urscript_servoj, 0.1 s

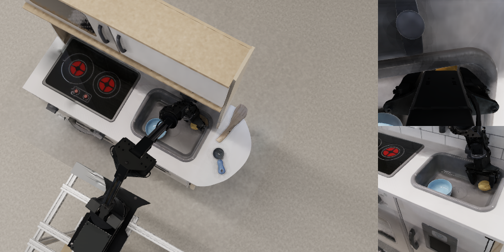R joints -6 36 5 -20 45 11, 379 -78 27, 5 -25 -97, -7 -97 24, 54. Camera 143 -195 1261, 17 10 -98, 50 -86 0
servoj([-0.1051, 0.6285, 0.0880, -0.3445, 0.7888, 0.1968])
rq_move(8)

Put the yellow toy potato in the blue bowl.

servoj([-0.1127, 0.6404, 0.0861, -0.3424, 0.7923, 0.1960])
rq_move(43)
